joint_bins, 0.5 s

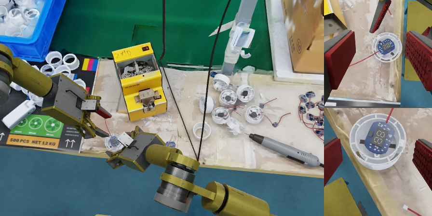R joints -77 106 -166 96 -4 -76 -160, 388 121 34, 33 55 -77, 85 -52 -1, 66. L joints -129 -70 143 -118 -57 92 14, 409 149 128, 3 -47 -88, -100 -6 0, 48. Camera 68 -45 947, 45 5 -89, 11 -99 0

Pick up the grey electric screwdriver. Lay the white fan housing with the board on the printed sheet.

131 129 129 140 131 113 127 207 128 128 128 128 128 128 128 153
